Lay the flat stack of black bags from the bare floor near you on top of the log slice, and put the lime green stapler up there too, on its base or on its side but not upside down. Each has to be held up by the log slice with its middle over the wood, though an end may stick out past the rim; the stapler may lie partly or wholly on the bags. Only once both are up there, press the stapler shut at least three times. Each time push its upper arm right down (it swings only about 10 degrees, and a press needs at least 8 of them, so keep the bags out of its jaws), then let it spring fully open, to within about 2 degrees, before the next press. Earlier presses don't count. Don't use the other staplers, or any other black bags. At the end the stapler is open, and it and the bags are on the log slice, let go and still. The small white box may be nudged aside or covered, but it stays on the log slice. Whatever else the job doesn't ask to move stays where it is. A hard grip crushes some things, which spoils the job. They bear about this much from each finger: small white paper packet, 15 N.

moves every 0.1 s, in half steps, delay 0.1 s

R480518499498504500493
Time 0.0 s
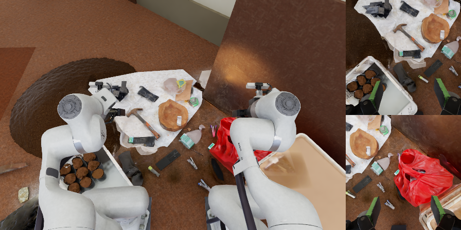C559 R578700370500590545600500501088e563653223 L430696370501588548600499500087e447653221

R462538500496510502493
R442556499494514504493
R428566502494518504500
R420570507494518506500
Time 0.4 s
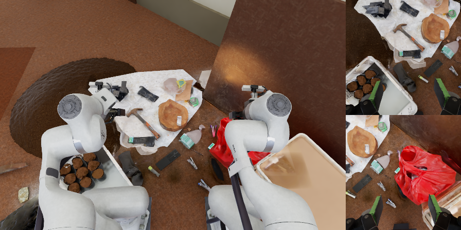C559 R574706369502591542600499497081e563653223 L430696370501588548600499500087e447653221

R436554508496514506500
R436554508494514508500
R434556508495516510500
R424562508495518510500
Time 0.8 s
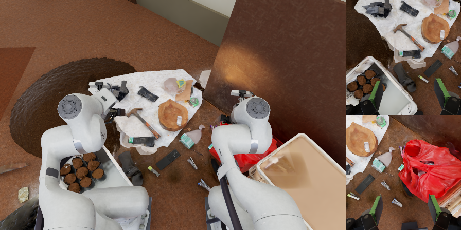C559 R565715369504592538600500490081e561651224 L430696370501588548600499500087e447653221

R436552510494514508500
R434556508494514508500
R432558508494516508500
R424566506494518508500
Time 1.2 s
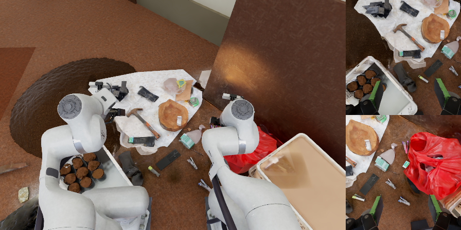C559 R556723369505594535599501483081e561648228 L430696370501588548600499500087e447653221

R434556506494516508500
R434558506494516508500
R430560506492516508500
R424568506493518510500
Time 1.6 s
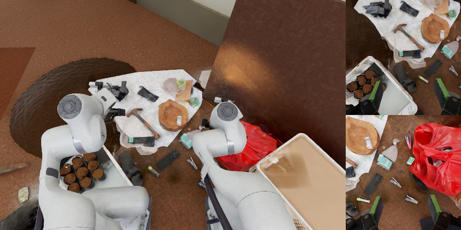C559 R547731369506595532597502475081e560643233 L430696370501588548600499500087e447653221

R434556506492514508500
R432560506492516508500
R428560506493516510500
R418564507493518510500
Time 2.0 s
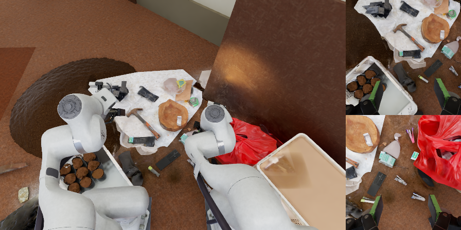C559 R539740369507596528595502469081e558638241 L430696370501588548600499500087e447653221

R428552508492516508500
R424554508490516509500
R422556510491518511500
R417562513491520511500
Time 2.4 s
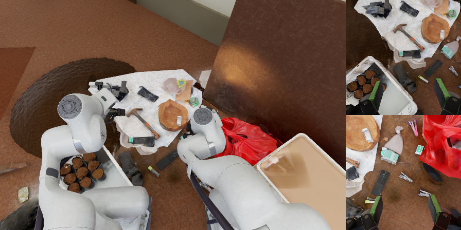C559 R531749368508597525592502462081e555633251 L430696370501588548600499500087e447653221

R433552512493516510500
R431556514491516511500
R429558514491518511500
R423564512491520511500
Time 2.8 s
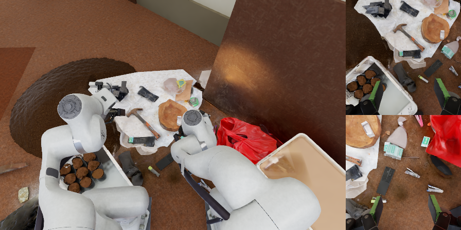C559 R522757368507597521589503455081e552630262 L430696370501588548600499500087e447653221

R435554512492516508500
R435558514490516507500
R437564516490516507500
R431572516490518507500
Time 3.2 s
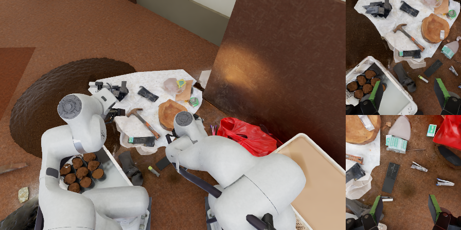C559 R513765368506598517585504448081e549628276 L430696370501588548600499500087e447653221

R439560514492516508500
R437566512491516511500
R437570514491516511500
R433580512489518511500
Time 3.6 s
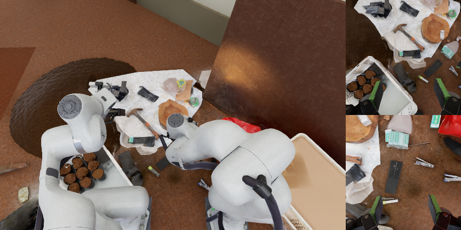C559 R506775368508599514582502442081e550629293 L430696370501588548600499500087e447653221

R436568508489516513500
R440576507487516515500
R444582507487516511500
R444590507488518509500
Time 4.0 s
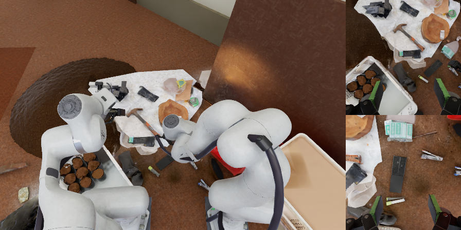C559 R500785369505599510577503436081e555633314 L430696370501588548600499500087e447653221

R452574505492514506500
R456580505492514506500
R460584506492516506500
R462592508492518506500
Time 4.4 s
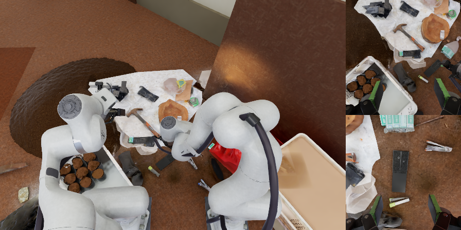C559 R494796368503600504572501430081e554642329 L430696370501588548600499500087e447653221

R467578510494514504500
R469582510496510504500
R471588510498508504500
R475592509498508504500
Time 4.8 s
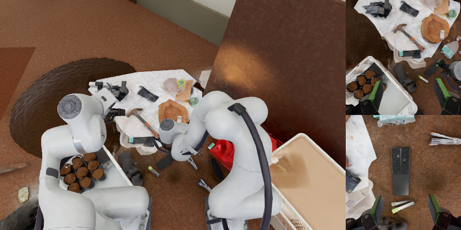C559 R491808368501600500567499426081e550650339 L430696370501588548600499500087e447653221

R478580507500506504500
R480574507
R484564509
R487556511e476548529
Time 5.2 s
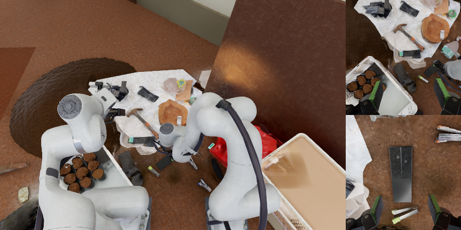C559 R489819368500600499565499424081e545659345 L430696370501588548600499500087e447653221

R489546511e481542523
R488540509
R488532509
R490528507
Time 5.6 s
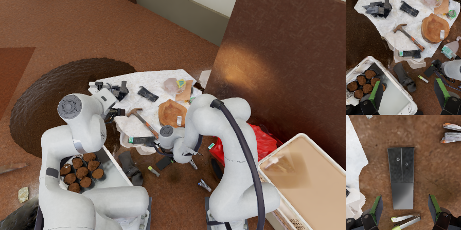C559 R489826368501600499565499424081e542664348 L430696370501588548600499500087e447653221

R490526507
R490524507
R490524507
R490520507
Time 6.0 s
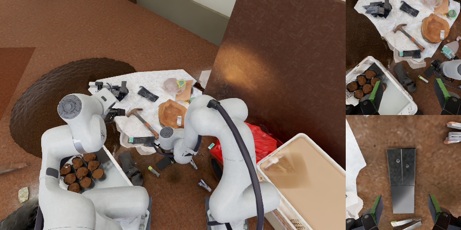C559 R489829368500600499565499424081e541667349 L430696370501588548600499500087e447653221

R490514507
R492508506
R492504506
R492504506
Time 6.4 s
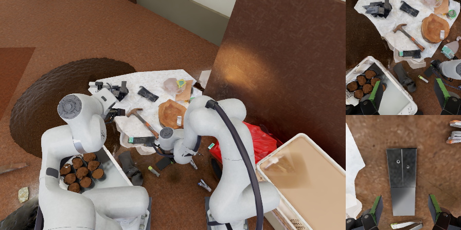C559 R489831368500600499565499424081e540669350 L430696370501588548600499500087e447653221

R494504504
R496504502
hold
hold
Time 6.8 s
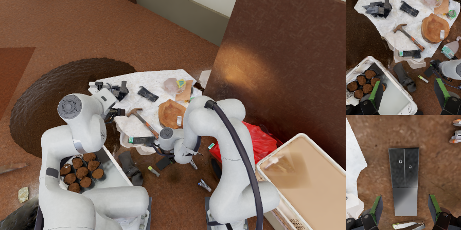C559 R488831369500600500565500424081e539669350 L430696370501588548600499500087e447653221

hold
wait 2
R500512498
R498526496
R496536496
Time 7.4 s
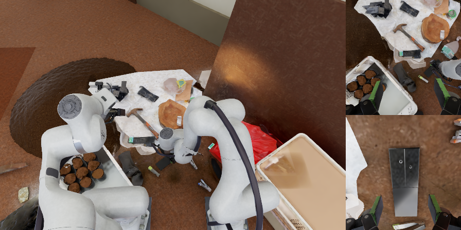C559 R488832369499600500565501424081e539670350 L430696370501588548600499500087e447653221

R496540496
R494536498
R496526500
R496520502
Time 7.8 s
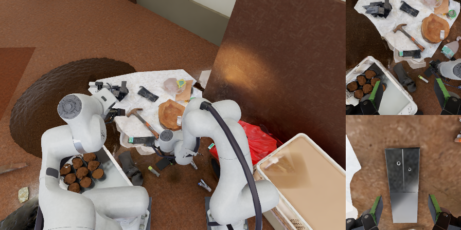C559 R488837368500600500565500424081e536674351 L430696370501588548600499500087e447653221

R498516504
R498516504
R498518502
R498518500
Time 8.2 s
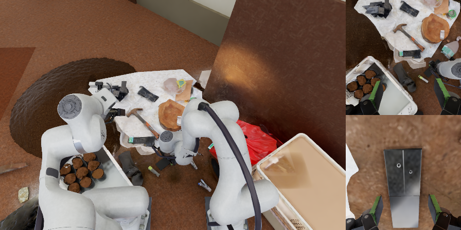C559 R488840368500600500565500424081e535676352 L430696370501588548600499500087e447653221

R498514500
R498508500
R498502502
hold
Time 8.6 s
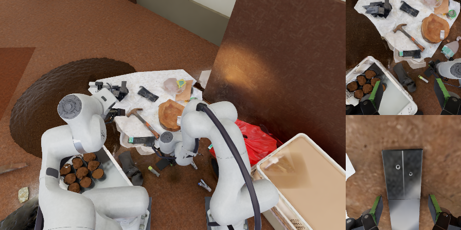C559 R488842368500600500565500424081e534678353 L430696370501588548600499500087e447653221

hold
hold
hold
hold
R500500500500500498460
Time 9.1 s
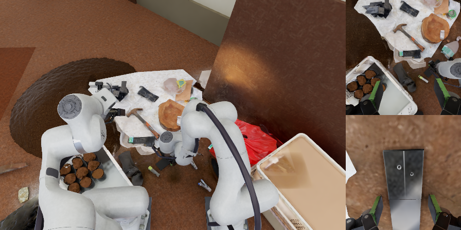C559 R487842369499600500565501424081e534678353 L430696370501588548600499500087e447653221

R500500500500500498460
R500500500500500498460
R500500500498500498460
R500500500498500498460
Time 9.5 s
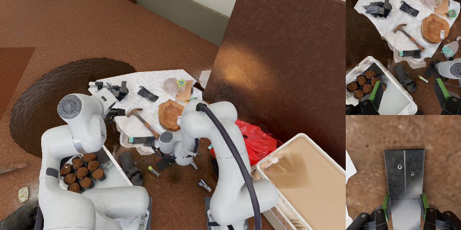C559 R487842369499600500565501424052e534678353 L430696370501588548600499500087e447653221

R500500500498500498460
R500500500498500498460
R500500500498500498460
hold
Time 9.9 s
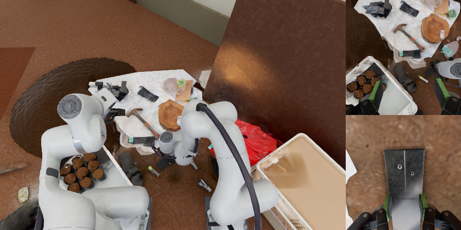C559 R487842369499600500565501424049e534678352 L430696370501588548600499500087e447653221

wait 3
R500474500
R500448500
R502406500500490498490
R510368501502480496490
R521346511502466494490
R529338518501456490490
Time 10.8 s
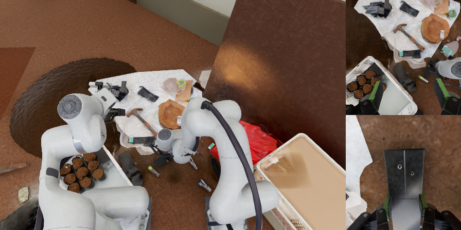C559 R483833371497600502569503427049e538672351 L430696370501588548600499500087e447653221

R532356542501448488490
R532378560501446488490
R526416569499450490490e545454475
R518448573498454492490e530482492
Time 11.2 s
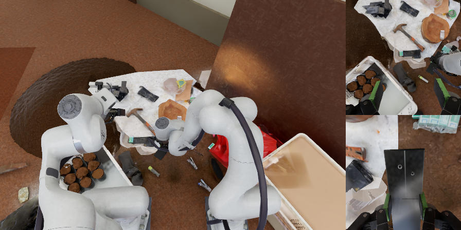C559 R484813381500600506584503446050e548660347 L430696370501588548600499500087e447653221

R510470568498460494490
R500484572498462494490
R494492576498462494490
R492500575496464496490
